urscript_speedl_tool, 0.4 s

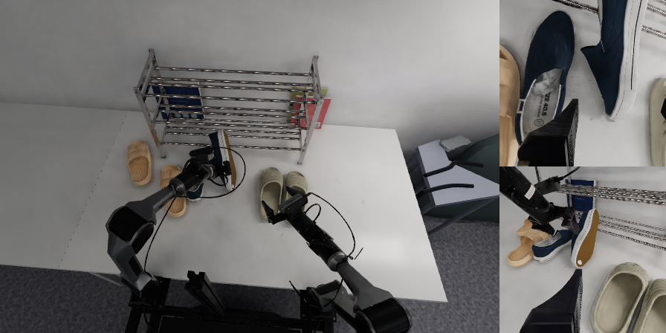R 106 834 415, -52 29 80, 84 0 54, 99. L -119 903 560, 16 82 54, 96 -26 10, 99. Camera 1042, 1 84 54, 100 -2 0

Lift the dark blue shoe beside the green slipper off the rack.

speedl(in_tool([0.001, 0.001, -0.001, 0.00, 0.00, 0.00]), a=5) # right
rq_move(1) # right
speedl(in_tool([-0.002, -0.002, 0.021, 0.02, -0.04, -0.03]), a=5) # left
rq_move(0) # left
